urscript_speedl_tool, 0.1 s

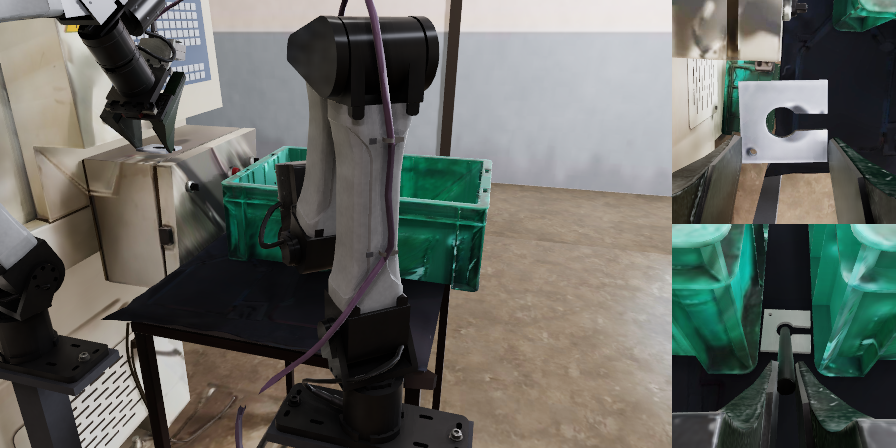R 0 330 776, 27 17 95, 96 0 -27, 10. L -292 176 803, 13 78 61, 97 3 -25, 53. Camera 424, 0 37 93, 100 1 0

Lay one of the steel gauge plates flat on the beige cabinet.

speedl(in_tool([-0.005, 0.004, -0.014, 0.00, -0.04, 0.00]), a=5) # right
rq_move(255) # right
speedl(in_tool([0.066, -0.018, 0.057, -0.01, 0.01, 0.05]), a=5) # left
rq_move(221) # left
